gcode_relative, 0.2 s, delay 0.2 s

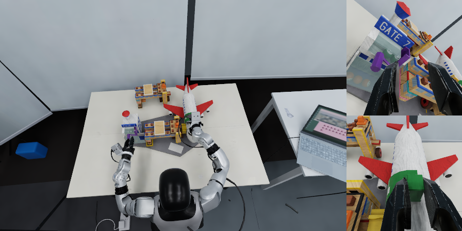R 477 -145 209, 93 -1 -38, -1 -100 -1, 18. L 369 236 197, 99 -12 -12, -1 -74 67, 36. Camera -83 6 1153, 52 -3 -85, -9 -100 -2

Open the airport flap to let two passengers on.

T1 G91 G1 X0.0 Y0.0 Z0.0 A0.0 B0.0 C0.0 S3.7
T2 G91 G1 X1.3 Y4.2 Z-4.6 A-0.5 B-0.3 C0.1 S35.1
